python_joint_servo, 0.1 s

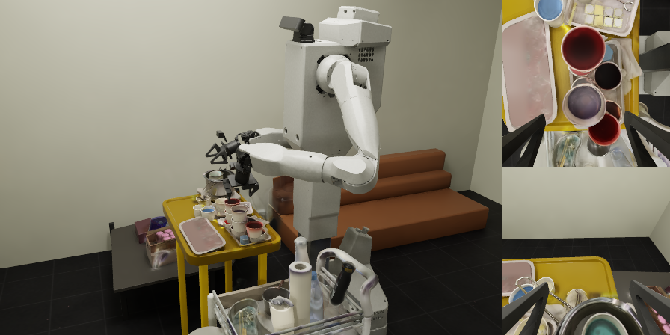R joints 32 -4 -4 127 -5 -26 0, 441 -249 226, 93 0 -36, 0 -100 0, 89. L joints 20 50 -45 -115 -14 44 70, 421 136 187, 1 -35 -94, -100 -1 0, 89. Camera 942 1774 937, -31 -89 -34, -94 33 0
right.servo_j([0.558, -0.063, -0.062, 2.215, -0.084, -0.462, -0.005])
right.gripper.move(0.089)
left.servo_j([0.347, 0.876, -0.785, -2.011, -0.245, 0.767, 1.224])
left.gripper.move(0.089)

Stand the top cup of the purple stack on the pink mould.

right.gripper.move(0.090)
left.servo_j([0.341, 0.869, -0.787, -1.996, -0.243, 0.752, 1.221])
